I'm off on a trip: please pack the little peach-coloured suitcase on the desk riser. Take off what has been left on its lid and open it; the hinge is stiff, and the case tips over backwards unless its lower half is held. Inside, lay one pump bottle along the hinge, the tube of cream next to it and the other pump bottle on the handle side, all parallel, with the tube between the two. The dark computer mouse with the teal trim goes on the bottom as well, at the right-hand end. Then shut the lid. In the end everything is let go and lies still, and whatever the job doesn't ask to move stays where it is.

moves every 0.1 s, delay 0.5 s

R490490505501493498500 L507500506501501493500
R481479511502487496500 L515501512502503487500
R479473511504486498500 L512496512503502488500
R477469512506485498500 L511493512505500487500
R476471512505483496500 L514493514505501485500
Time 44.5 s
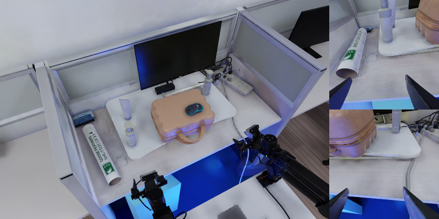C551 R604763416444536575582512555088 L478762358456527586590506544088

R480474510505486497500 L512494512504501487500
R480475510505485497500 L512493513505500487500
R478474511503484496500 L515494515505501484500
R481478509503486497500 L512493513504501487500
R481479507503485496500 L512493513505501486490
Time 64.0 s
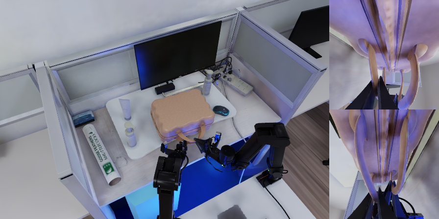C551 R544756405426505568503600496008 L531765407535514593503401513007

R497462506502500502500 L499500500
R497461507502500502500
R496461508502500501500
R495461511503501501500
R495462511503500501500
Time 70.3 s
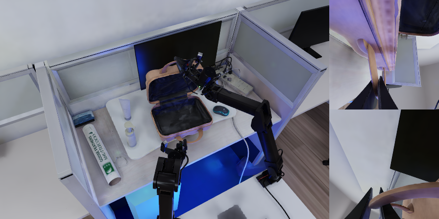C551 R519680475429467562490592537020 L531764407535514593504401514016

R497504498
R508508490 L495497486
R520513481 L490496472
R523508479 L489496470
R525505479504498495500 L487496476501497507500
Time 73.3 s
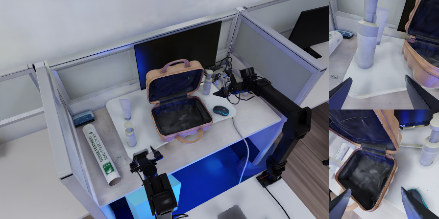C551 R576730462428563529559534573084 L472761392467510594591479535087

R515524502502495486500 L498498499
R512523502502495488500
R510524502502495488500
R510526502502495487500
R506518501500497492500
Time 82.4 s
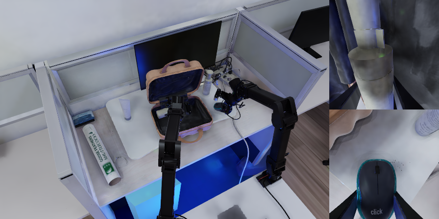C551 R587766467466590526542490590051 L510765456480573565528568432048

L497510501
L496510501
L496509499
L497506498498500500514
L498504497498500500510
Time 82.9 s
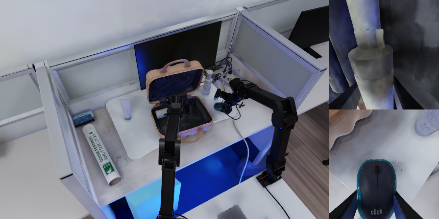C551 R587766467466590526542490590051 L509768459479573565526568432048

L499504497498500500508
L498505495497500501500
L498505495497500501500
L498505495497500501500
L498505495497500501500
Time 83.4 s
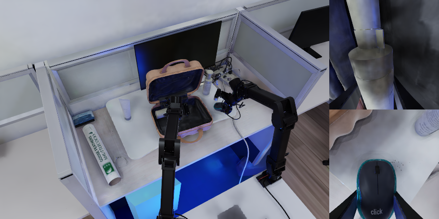C551 R587766467466590526542490590051 L508769460479573565527569432058

L499504496
L500503498
hold
hold
hold
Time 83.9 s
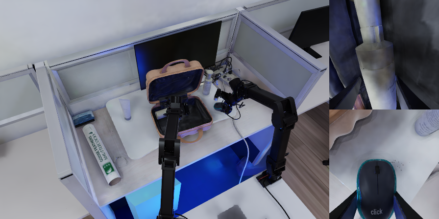C551 R587766467466590526542490590051 L508769460478573565526568432057

L504489490
L507479481
R489482498502507499490 L504468480503498492500
R478463496504515498490 L498466484505495484500
R469455493505520498490 L485471486505494480500
R470461492504523497490 L477474487505494479500
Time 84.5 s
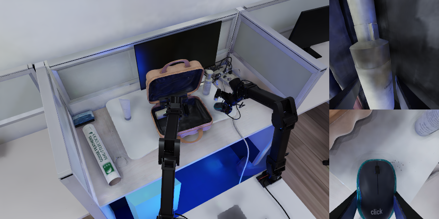C551 R587766467466590526542490590051 L508769457478575563526567430057

R472478490502522495490 L476478489505494481500
R471490490501520495490 L480481490505495483500
R473499491500517495490 L484485492505497485500
R473503492501517495490 L482486493506497486509
R472506492503517494490 L479486493506497485509
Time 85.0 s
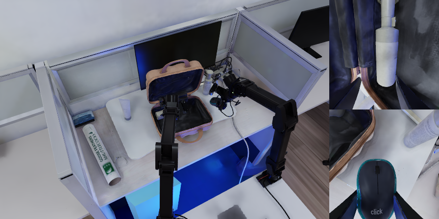C551 R576750465473589538558484580051 L503755450488574566543564437057

R472509492503517494490 L479487493506497486506
R475516493503517494490 L477490492506497485508
R478522495504518494490 L475493491507497485507
R483523496504516494490 L477495492506497486500
R491528499504516495490 L477498493507497486508
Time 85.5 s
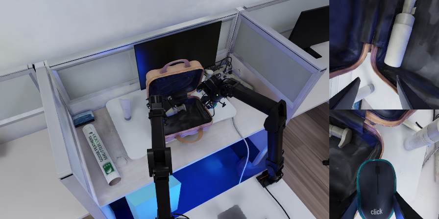C551 R560747461488589544574478563051 L491748445498571571562556445065

R498533504505517495490 L476501492507497486508
R501534507505517495490 L475502493507497487505
R503526507505510496490 L474502494508497486507
R506517507504505498490 L473504494508497485507
R507512508504502498490 L475504495507498487500
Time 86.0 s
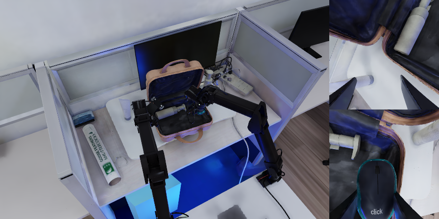C551 R548756457504588547585472545051 L479746440507565576576546454075

R506507508504502498490 L474507498507498486500
R505504507504501499490 L474512501508498484500
R504502506504501498490 L477512500506498486500
R504500505503501498514 L479509504506498487500
R504499504503501498513 L483507508506499488500
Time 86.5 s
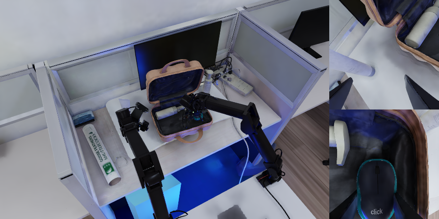C551 R549769458513587548589468533051 L462748435513554583588532465086

R504499504503501498511 L483508508506499488500
R504499503503501497500 L488505506505499491500
R505499503502500497500 L493502509505500492500
R503500501 L497501511505500493500
R502501500 L497503510504500493500
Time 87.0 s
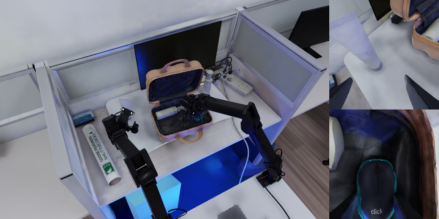C551 R550770459513586549589469532062 L450755436518544588595516473086

L497502508504500494500
L498501508503500494500
L498501508503500495500
L498502508503500495500
L499502506503501496500
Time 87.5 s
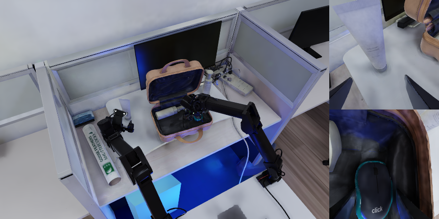C551 R550770460514585550589467532063 L447757439519538590597508476086

L501500504502501497500
L501498502
L501498502
L501499502
L501499502
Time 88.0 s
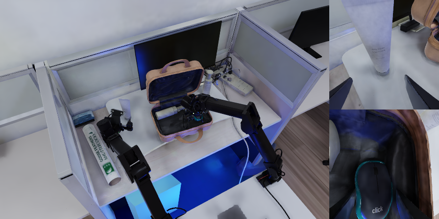C551 R551770460515585550589466531063 L445759441520534592598501478086

hold
hold
hold
hold
R497487497 L504505514501499500500
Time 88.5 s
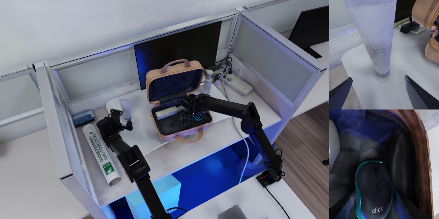C551 R551770460515585550589466531063 L445758442521533592598500478086

R494475493 L509509527501497500500
R493477494 L510510525500497500500
R495477497504499504500 L506507522
R497472502509498507500 L501505521
R495469505510497509500 L499506517
R502471515512497511505 L503507512
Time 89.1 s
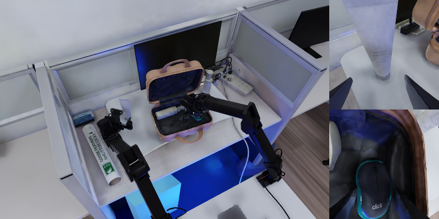C551 R549765459514585551589466532063 L447760446520532593598500478086

R512478521512496511505 L502505509
R512481522511497510500 L500503506
R513483524511496512509 L500503502499498500488
R517490524510495512509 L500502501499499500488
R518490526510495512505 L500502501499499500493
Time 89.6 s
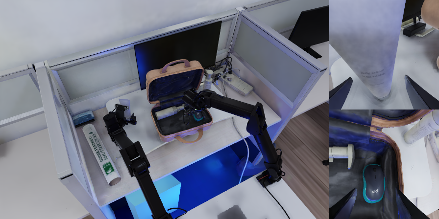C551 R549753459505580560590471532065 L449762456520531593598501479086

R517489528511495512510 L500502501499499500482
R517491528511494513509 L500502501499499500482
R518491528511494513505 L500502501499499500490
R518490531511494513500 L500501501499499500460
R515490532511494513500 L500501500499500500460
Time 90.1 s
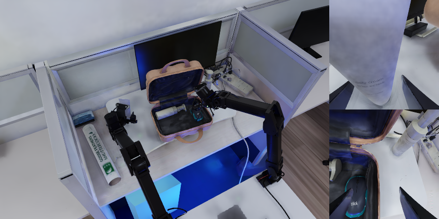C551 R562747470491568572593479531078 L449763457519532593598501480071

R515491533511494512500 L500501500500500500460
R507491521509495509500 L501501500500500500460
R501493524509495509500 L500500500500500500460
R498498528509494510500
R502500531509495510500
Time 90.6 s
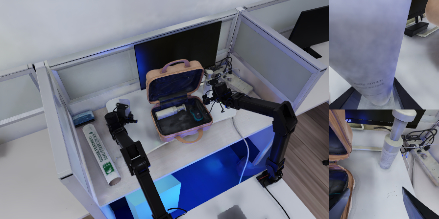C551 R573746481478557579593489534084 L449763457518532593598500481045

R500499524508495508500
R496496512505496505500 L500496500
R495496505503497503500 L501493500
R495496502502497502500 L501489500
R495496502502497502500 L501485500
